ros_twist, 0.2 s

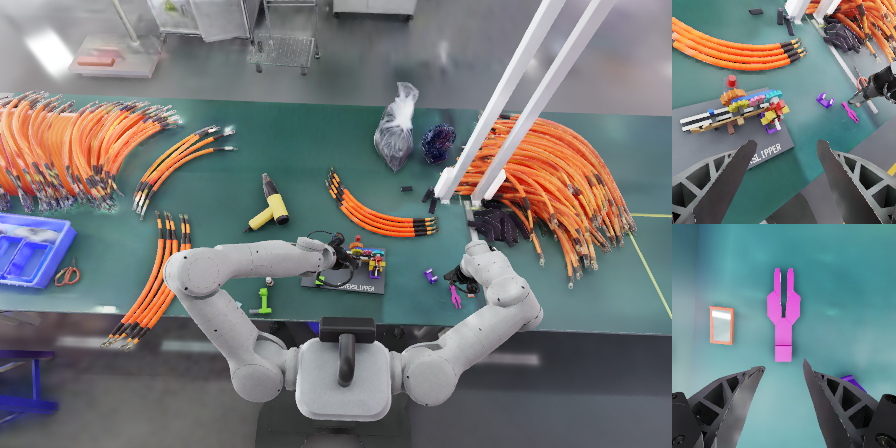R 386 -455 50, 0 1 -100, -18 98 1, 40. L 376 -30 290, 33 -54 -78, -46 -81 36, 58. Camera -104 26 1395, 48 0 -88, 3 -100 1

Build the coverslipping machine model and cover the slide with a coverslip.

right_twist: {linear: {x: -0.002, y: 0.002, z: -0.059}, angular: {x: 0.00, y: 0.00, z: 0.00}}
right_gripper: {position: 0.037}
left_twist: {linear: {x: 0.000, y: 0.000, z: 0.000}, angular: {x: 0.00, y: 0.00, z: 0.00}}
left_gripper: {position: 0.059}
